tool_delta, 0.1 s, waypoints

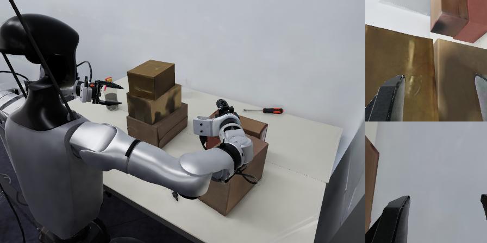R 113 362 682, -8 5 100, -10 -99 4, 42. L -207 370 788, 98 18 -4, -18 94 -29, 43. Camera 595, 0 51 86, 100 -1 0

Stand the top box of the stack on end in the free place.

R516500528503498501499 L487481481504494503499
